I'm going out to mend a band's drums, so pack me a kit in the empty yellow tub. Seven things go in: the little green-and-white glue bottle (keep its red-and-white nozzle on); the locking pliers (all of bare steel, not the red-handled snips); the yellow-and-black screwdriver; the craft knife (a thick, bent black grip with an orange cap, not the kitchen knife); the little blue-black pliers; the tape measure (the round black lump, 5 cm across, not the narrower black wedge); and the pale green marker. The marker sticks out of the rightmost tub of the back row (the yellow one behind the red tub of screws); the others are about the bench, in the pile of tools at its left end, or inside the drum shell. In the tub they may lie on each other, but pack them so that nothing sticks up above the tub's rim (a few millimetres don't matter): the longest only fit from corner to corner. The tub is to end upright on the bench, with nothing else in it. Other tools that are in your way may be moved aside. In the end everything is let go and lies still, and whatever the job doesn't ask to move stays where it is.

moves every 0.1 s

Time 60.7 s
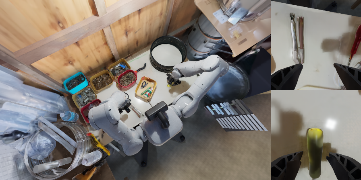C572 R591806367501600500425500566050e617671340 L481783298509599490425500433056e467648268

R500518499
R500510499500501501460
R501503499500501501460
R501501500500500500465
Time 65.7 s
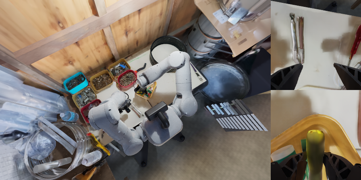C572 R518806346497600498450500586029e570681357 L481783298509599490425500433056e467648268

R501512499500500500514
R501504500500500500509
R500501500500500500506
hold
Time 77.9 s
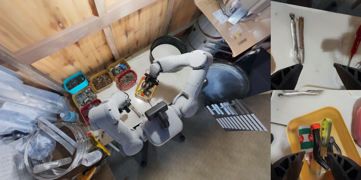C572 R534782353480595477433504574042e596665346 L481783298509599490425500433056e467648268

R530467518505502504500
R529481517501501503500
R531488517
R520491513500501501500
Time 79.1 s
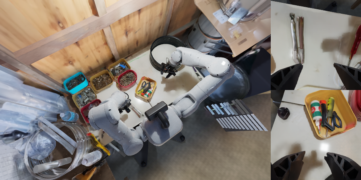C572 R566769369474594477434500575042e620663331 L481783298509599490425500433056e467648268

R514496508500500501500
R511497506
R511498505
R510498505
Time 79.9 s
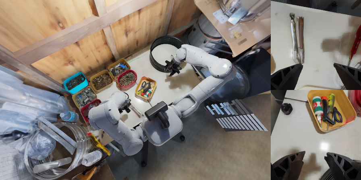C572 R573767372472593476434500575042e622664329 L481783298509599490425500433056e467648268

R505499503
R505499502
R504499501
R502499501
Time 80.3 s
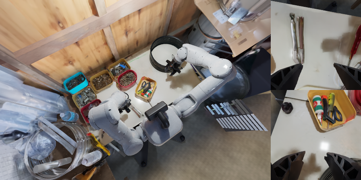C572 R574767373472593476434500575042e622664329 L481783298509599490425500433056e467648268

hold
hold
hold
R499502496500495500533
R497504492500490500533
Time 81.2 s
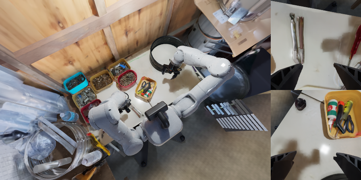C572 R572770366481594470414499551075e621666332 L481783298509599490425500433056e467648268

R492509482500481500500
R492509482500481500500
R492508482500480500500
R492508482500480500500
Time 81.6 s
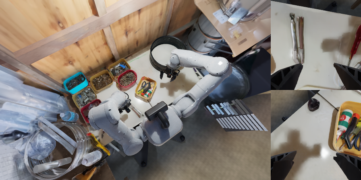C572 R570773361490594467404500528075e620667334 L481783298509599490425500433056e467648268

R492508482500481500500
R493508481500481500500
R492509478499481500500
R490510475499481500500
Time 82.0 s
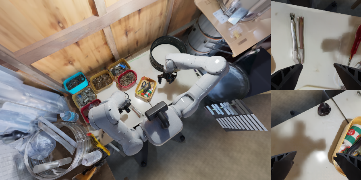C572 R567777353502594466400500496075e618669338 L481783298509599490425500433056e467648268

R489512472499480500500
R489512469499480500500
R489512467499480500500
R489512467499480500500
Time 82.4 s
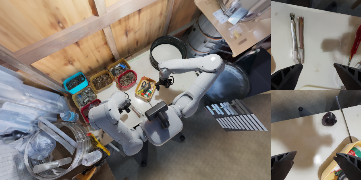C572 R563782341511594468405500468075e613670342 L481783298509599490425500433056e467648268

R490512467499480500500
R491512467499480500500
R491512467499481499500
R491511469499482499500
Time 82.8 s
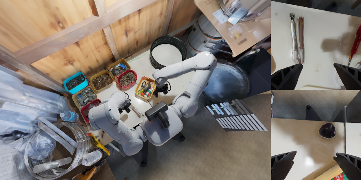C572 R559786331519594472416501446075e605671347 L481783298509599490425500433056e467648268

R495507479499488500500
R496506483499490500500
R495506484499490500500
R496506483499491499500
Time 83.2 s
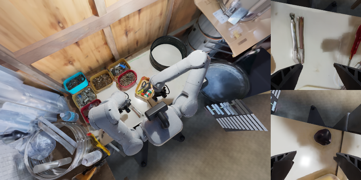C572 R556789323523594475426500432075e597672351 L481783298509599490425500433056e467648268

R497505487500492500500
R498503490499494500500
R498502491499496500500
R498503493500496500500
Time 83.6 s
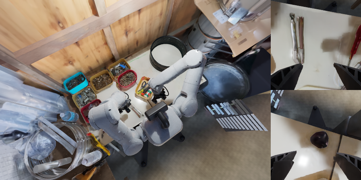C572 R555791319525594477433500426075e591673353 L481783298509599490425500433056e467648268

R498503493500496500500
R498502493499496500500
R498502493499497500500
R499502493500497500500
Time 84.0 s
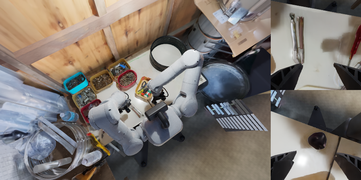C572 R554792317526594478436500423075e588674353 L481783298509599490425500433056e467648268

R499501495
R500500497
hold
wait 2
R503507497499504500500
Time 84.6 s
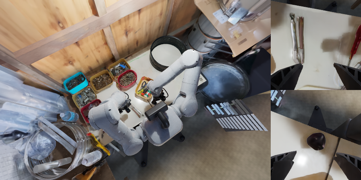C572 R554792316526594479437500423075e587674354 L481783298509599490425500433056e467648268

R505514495499509500500
R509519494499513500500
R510522493499515500500
R511525491499510499500
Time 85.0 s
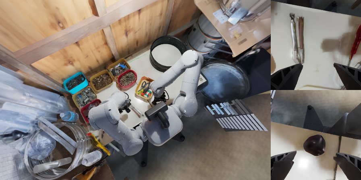C572 R557800314521594474424499435075e590680356 L481783298509599490425500433056e467648268

R510528491499503499500
R508523492
R507517493
R505515495
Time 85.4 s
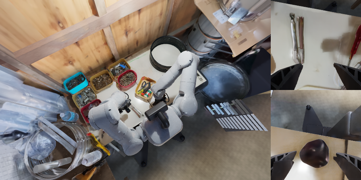C572 R559809312521594473423499436075e587687359 L481783298509599490425500433056e467648268

R505515495
R504509497500500499460
R502503498500500499460e494500500
R501501500500500500460
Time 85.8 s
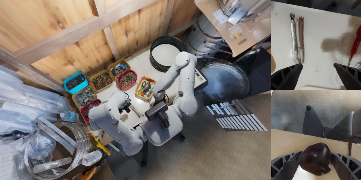C572 R560812310522594473423500436056e585689360 L481783298509599490425500433056e467648268

R501501501500501500460
R501501501500501500460
R500501501500500500460
R499491503
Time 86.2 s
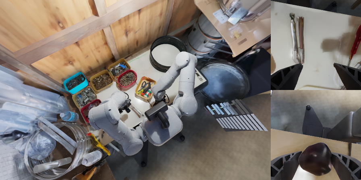C572 R560811311522594473423499436056e585688359 L481783298509599490425500433056e467648268

R497481506
R492470513
R488464518
R484462524
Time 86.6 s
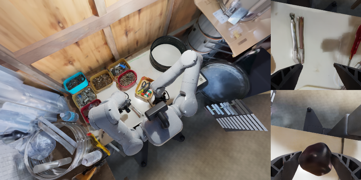C572 R558799315523593472423500436056e590679356 L481783298509599490425500433056e467648268

R484461527
R485468528
R487475526
R493487516e501488492
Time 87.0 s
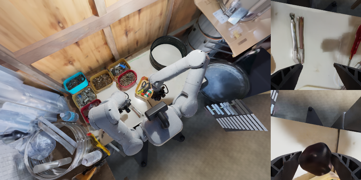C572 R554788323523593472423499436056e595671351 L481783298509599490425500433056e467648268

R496496507e498493496
hold
hold
hold
R492498512502499502490
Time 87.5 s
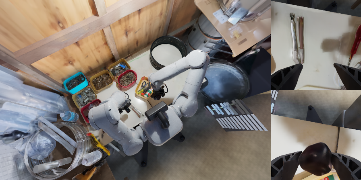C572 R553787326522594474424500436056e594669350 L481783298509599490425500433056e467648268

R484497524504497504490
R479496531506495505490
R479496531506495505490
R479496529506496505490
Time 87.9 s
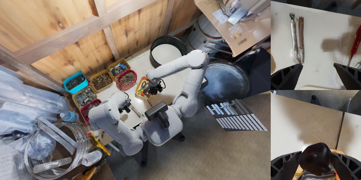C572 R545785338517597483428500431056e593669350 L481783298509599490425500433056e467648268

R478497529505495504490
R478498529505495503490
R477499529505495503490
R477501527504494501490
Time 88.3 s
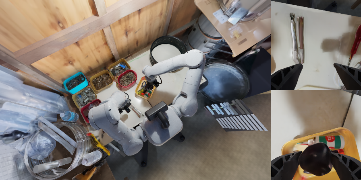C572 R536784350514599491433503425056e589670351 L481783298509599490425500433056e467648268

R477502528504494500490e473500503
R477502528505494499490e472500502
R479509527505494499490
R479516524504494499490
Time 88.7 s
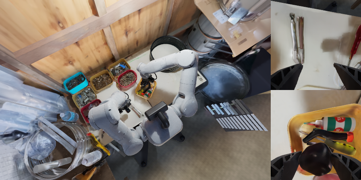C572 R527787362515599499441509420056e579672353 L481783298509599490425500433056e467648268

R485515515502496499490
R492523506
R497532502e482515505
R500525498e485509502
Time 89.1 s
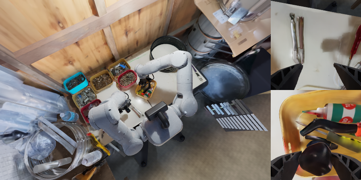C572 R524796365515599501443509419056e572678356 L481783298509599490425500433056e467648268

R502519500
R500521501
R501523499
R501520498
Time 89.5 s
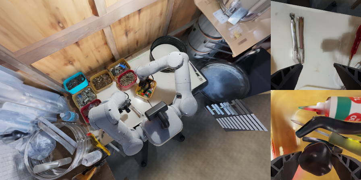C572 R524803366515599501443510419056e569682357 L481783298509599490425500433056e467648268

R501512499500501500514
R501504499500501500509e495500499
R500501500500500500506e496497498
hold
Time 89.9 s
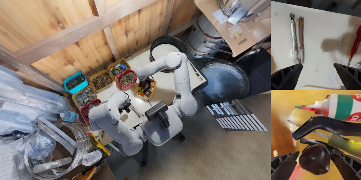C572 R524806365516599501442510419064e567683357 L481783298509599490425500433056e467648268

hold
hold
R499487501
R498474500
R498462501
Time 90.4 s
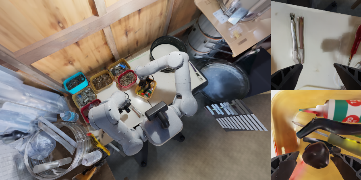C572 R524800365516599501442510419064e569679355 L481783298509599490425500433056e467648268

R499457501
R503461504501508505500
R508467506501515509500e531473487
R515471507501517509500e536476486
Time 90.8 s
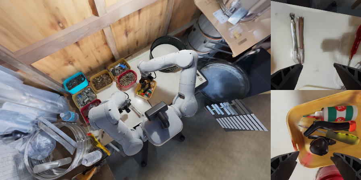C572 R526785366508600499431505428064e579668351 L481783298509599490425500433056e467648268

R517472508501517509500
R524477508501516507500
R529481507500515505500
R523487504499511504500
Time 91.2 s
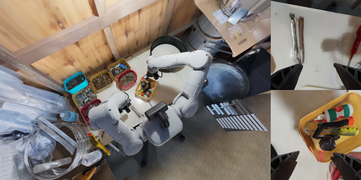C572 R536777369499600499416498445064e596664345 L481783298509599490425500433056e467648268

R525491506499511503500
R531492506499513503500
R533492506499513503500
R533491506499512503500
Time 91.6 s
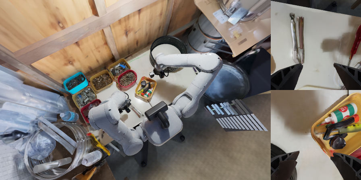C572 R549773372495600498408495461064e610665340 L481783298509599490425500433056e467648268

R534491506499513503500
R532492506499513504500
R531492506499512504500
R528492505499511503500e519498480
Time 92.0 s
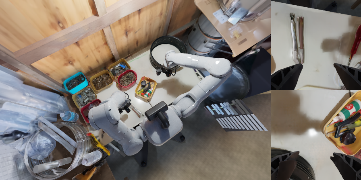C572 R561771374491600498403490476064e621667333 L481783298509599490425500433056e467648268

R523493504500509502500e512496483
R519495504500507501500
R512497502499505501500
R509497502500504502500
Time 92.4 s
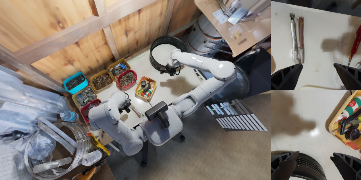C572 R569769375488599499402488487064e625665327 L481783298509599490425500433056e467648268

R509497502500504502500
R508497501499503501500
R507498501499503501500
R506498502
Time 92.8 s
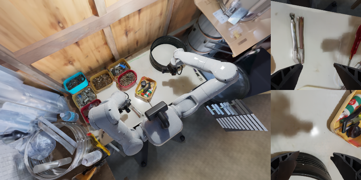C572 R572768376487599499401487491064e627665324 L481783298509599490425500433056e467648268

R505498501500502500500
R505498501500502500500
R505499501500502501500
R504499501
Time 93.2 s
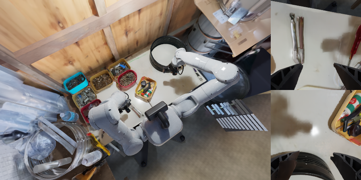C572 R574767376486599499401486494064e628665323 L481783298509599490425500433056e467648268

R502499501
hold
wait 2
L511509502
L521517504
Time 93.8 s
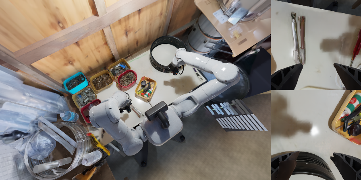C572 R574767376486599499401486494064e628665323 L483785299509599491426500433056e468649271

L528521504
L529522505
L528522505499500500500
L526523504
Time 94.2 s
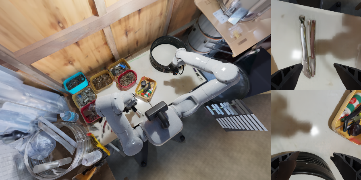C572 R574767376486599499401486494064e628665323 L494794301509599490426500433056e472656282

L526526504
L520520502
L511521499
L506527499
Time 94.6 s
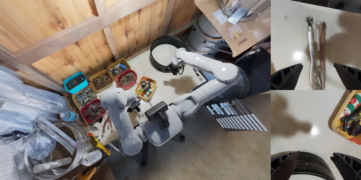C572 R574767376486599499401486494064e628665323 L501804302509599490426500433056e474663291

L503525496
L502518497
L501514499e492516508
L501514499e490516507
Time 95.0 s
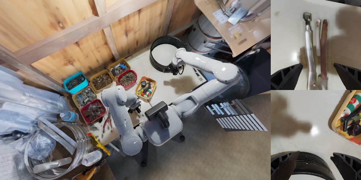C572 R574767376486599499401486494064e628665323 L501810301508599490426499433056e474670296

L502508499499499499460
L501503500500499500460
L500500501500500500460
L500500500500500500463
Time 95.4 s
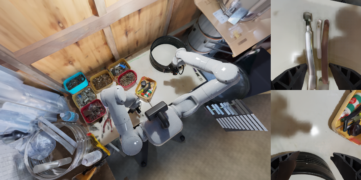C572 R574767376486599499401486494064e628665323 L502812300509599489426499433038e472672297

L500500501500500500463
L500500501500500500463
L500492501
L500483501
L501471502
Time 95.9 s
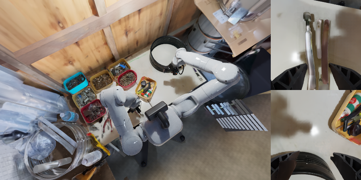C572 R574767376486599499401486494064e628665323 L502808301509599489426499433038e472668294

L501465503
L501461506
L501460508
L502466509
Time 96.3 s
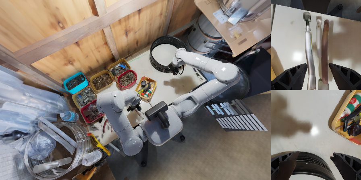C572 R574767376486599499401486494064e628665323 L502793303509599489426499433038e471657285

L502472509
L501485505
L500495503
hold
